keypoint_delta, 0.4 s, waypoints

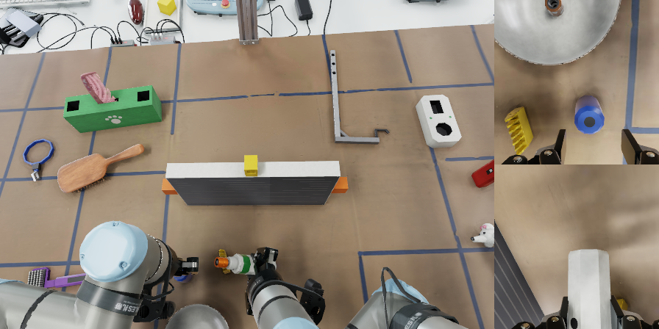R -29 734 81, -24 86 46, -30 38 -87, 39. L -201 715 70, -1 100 0, -100 -1 -3, 55. Camera 813, -5 91 41, 100 6 0

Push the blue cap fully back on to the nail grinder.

R500500500489515466512485533 L500560499497500500506500501
